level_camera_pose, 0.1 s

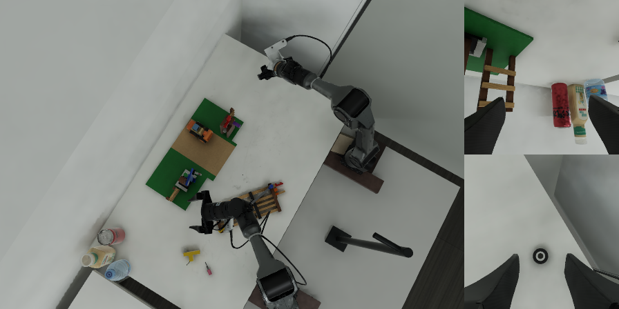R 145 1386 577, -25 86 44, 87 0 50, 44. L -136 1324 14, -74 67 -6, 7 -2 -100, 83. Camera 1440, 0 99 17, 100 0 0
R536847394475586544587500550044 L466831254426567494507498400083

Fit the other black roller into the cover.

L463833248433573488524507403084
